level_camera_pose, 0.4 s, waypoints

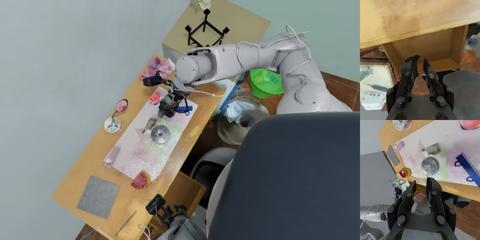R -68 723 201, -47 80 -38, 60 60 53, 25. L -23 848 -171, -18 97 16, 67 0 75, 10. Camera 972, 0 97 24, 100 0 0
R483681300453580462560560553025 L494712207482597516567500575010

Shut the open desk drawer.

R484679314458585467563553557026 L504716199478596519566500575009
